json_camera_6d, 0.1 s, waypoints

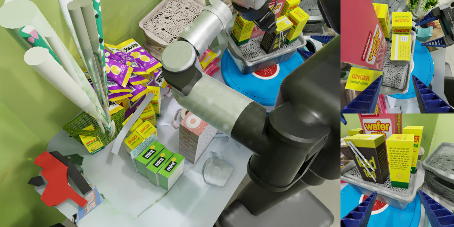R 495 -255 1086, -68 -49 55, 71 -63 32, 84. L 312 -293 984, 52 4 85, 56 74 -38, 60. Camera 1014, 0 -45 -89
{"right": {"position": [0.495, -0.255, 1.086], "rotation": [-0.187, -0.604, -0.775, 0.713, -0.626, 0.316], "gripper": 0.084}, "left": {"position": [0.312, -0.293, 0.984], "rotation": [0.650, -0.670, -0.359, 0.556, 0.741, -0.376], "gripper": 0.060}}

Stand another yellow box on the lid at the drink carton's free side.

{"right": {"position": [0.495, -0.256, 1.086], "rotation": [-0.190, -0.604, -0.774, 0.710, -0.629, 0.317], "gripper": 0.085}, "left": {"position": [0.230, -0.269, 0.946], "rotation": [0.535, -0.791, -0.298, 0.731, 0.610, -0.307], "gripper": 0.060}}
